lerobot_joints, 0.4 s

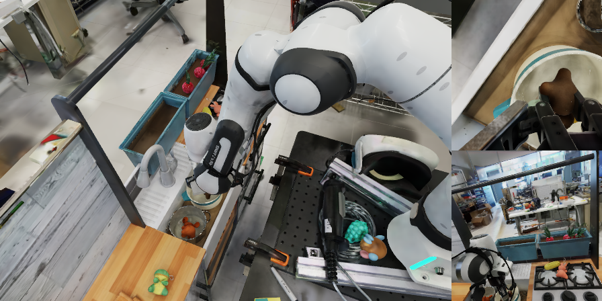R joints -4 67 -1 -100 -2 166 45, 564 -49 78, -3 -1 -100, 74 67 -3, 27. Camera 286 422 1017, 25 -55 -80, -91 -41 0
{"j1.pos": -4.4, "j2.pos": 66.5, "j3.pos": -0.8, "j4.pos": -100.4, "j5.pos": -1.8, "j6.pos": 165.8, "j7.pos": 45.1, "grip.pos": 31}

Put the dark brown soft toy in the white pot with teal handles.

{"j1.pos": -5.6, "j2.pos": 70.8, "j3.pos": 0.2, "j4.pos": -96.3, "j5.pos": -2.0, "j6.pos": 167.7, "j7.pos": 43.9, "grip.pos": 0}
